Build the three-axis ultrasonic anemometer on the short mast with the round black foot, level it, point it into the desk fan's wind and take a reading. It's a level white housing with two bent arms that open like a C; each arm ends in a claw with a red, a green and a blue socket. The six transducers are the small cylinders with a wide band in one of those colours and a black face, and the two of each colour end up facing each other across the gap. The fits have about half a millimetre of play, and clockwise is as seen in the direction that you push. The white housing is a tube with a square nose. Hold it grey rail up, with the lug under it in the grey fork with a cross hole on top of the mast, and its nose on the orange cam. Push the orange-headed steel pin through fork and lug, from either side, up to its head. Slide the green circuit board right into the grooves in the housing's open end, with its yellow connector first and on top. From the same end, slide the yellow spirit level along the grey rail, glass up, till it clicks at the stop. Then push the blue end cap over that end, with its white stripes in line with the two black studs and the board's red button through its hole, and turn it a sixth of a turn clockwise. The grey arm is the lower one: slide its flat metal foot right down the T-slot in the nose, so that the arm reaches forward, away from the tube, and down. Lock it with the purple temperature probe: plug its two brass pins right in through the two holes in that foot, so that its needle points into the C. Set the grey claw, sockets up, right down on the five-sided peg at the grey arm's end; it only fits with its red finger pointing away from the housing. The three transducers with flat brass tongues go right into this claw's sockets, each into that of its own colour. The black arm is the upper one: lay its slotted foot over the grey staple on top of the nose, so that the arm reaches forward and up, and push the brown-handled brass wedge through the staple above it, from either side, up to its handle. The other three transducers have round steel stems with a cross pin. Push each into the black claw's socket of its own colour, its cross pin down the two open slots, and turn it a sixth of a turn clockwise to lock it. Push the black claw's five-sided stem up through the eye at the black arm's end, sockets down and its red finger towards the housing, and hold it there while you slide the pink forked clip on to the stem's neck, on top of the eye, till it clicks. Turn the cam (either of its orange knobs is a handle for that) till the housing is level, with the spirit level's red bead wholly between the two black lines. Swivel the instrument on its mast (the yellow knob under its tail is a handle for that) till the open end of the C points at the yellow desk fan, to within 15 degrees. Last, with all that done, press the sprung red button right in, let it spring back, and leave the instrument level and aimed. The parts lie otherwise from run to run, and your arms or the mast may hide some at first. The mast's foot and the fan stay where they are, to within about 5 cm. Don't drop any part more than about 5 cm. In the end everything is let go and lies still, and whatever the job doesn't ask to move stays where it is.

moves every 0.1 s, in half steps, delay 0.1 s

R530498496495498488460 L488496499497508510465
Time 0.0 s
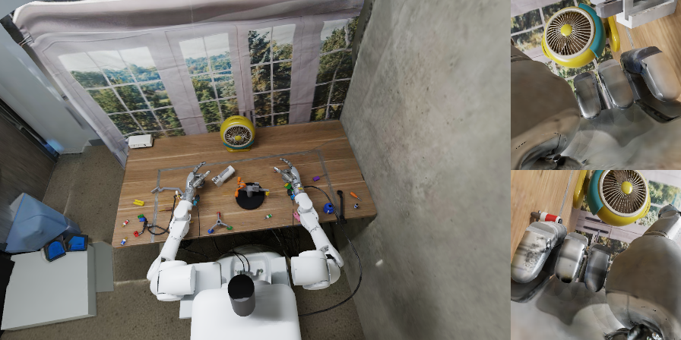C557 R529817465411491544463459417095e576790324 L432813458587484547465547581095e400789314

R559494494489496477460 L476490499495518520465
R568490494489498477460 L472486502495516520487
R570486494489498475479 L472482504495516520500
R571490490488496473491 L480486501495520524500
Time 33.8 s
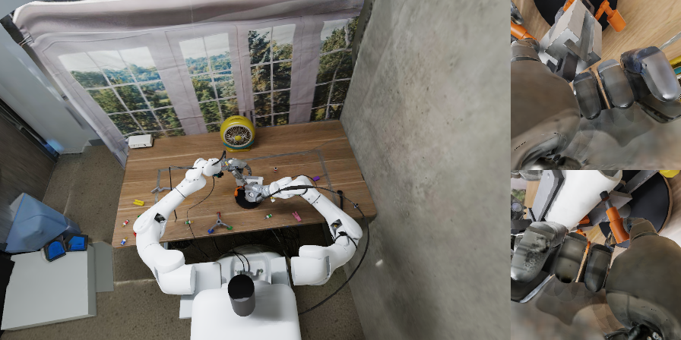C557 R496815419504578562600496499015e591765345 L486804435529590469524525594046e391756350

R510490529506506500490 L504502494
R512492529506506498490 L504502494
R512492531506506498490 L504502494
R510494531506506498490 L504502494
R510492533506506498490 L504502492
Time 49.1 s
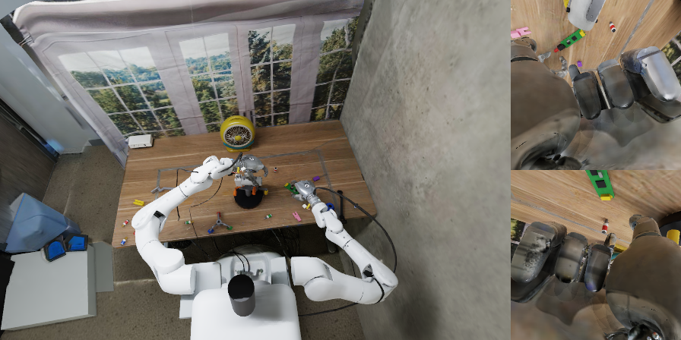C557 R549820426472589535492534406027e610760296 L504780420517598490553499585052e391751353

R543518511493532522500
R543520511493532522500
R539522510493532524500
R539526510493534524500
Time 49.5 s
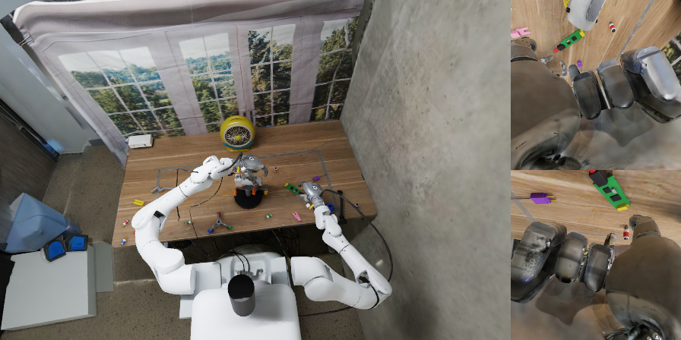C557 R558824428467587537466526409027e605767291 L504780420517598490553499585052e391751353

R539526510493532524500
R537526510493532524500
R537524510495532522500
R522514507497520514500
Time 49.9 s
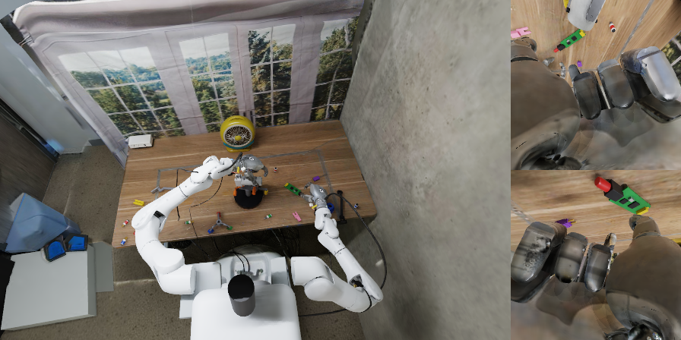C557 R566829430462583541444514419027e600775289 L504780420517598490553499585052e391751353

R516514507497516514500
R520514507495516514500
R522516505495518512500
R516510507497514510500
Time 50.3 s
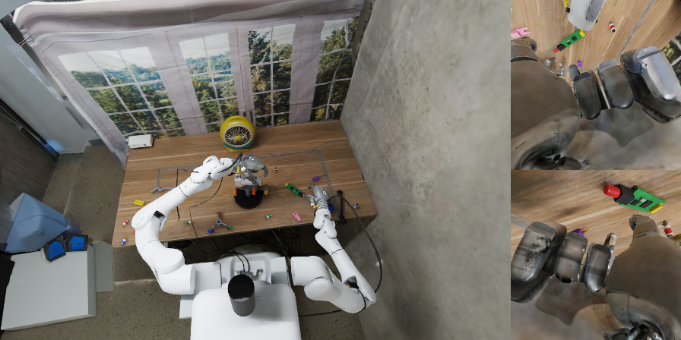C557 R570833431460581543433506426027e595779289 L504780420517598490553499585052e391751353

R506510506498508506500
R500512506
R496514506
R496516504
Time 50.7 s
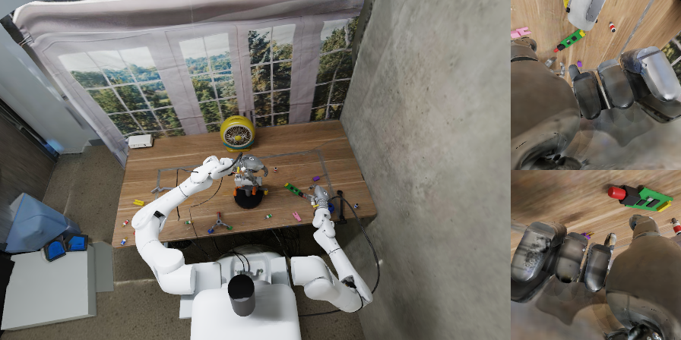C557 R571835432459580544429503429027e593782290 L504780420517598490553499585052e391751353

R496512504
R498506502
hold
hold
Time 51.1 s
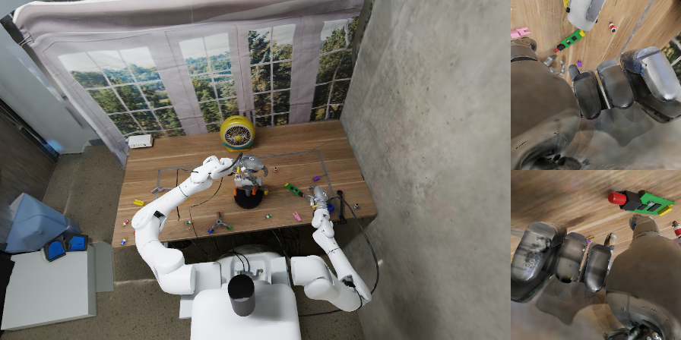C557 R570837432459580544429503429027e593782291 L504780420517598490553499585052e391751353

hold
R492514504502498500500
R486528503
R480540501498496502500
R478540503
R484534507
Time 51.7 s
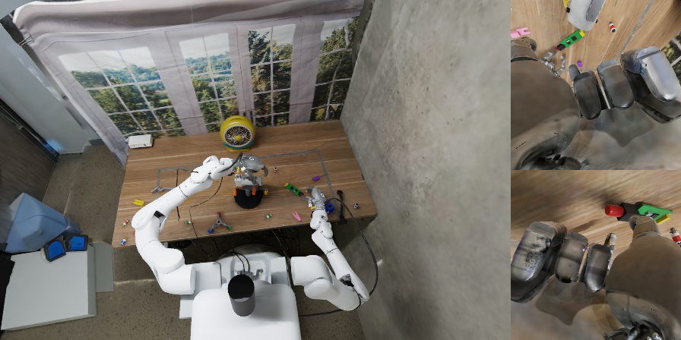C557 R568842433458580544431503428027e591784292 L504780420517598490553499585052e391751353

R485534509
R492526507500498500496
R494518506
R498508504500500500473
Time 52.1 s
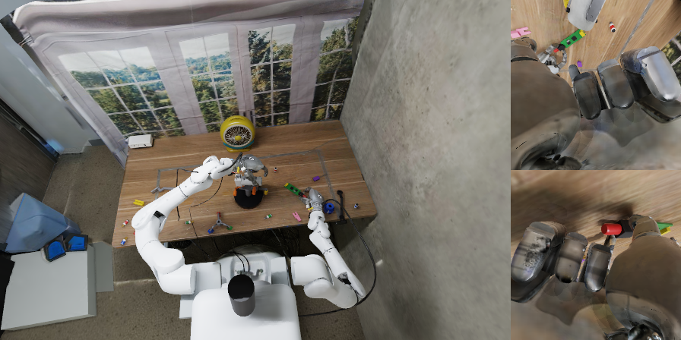C557 R565848434457580543431502427027e589786294 L504780420517598490553499585052e391751353

R498502502500500500475
R500502500500500500487
R502502500500500500487
R502502500500500500487
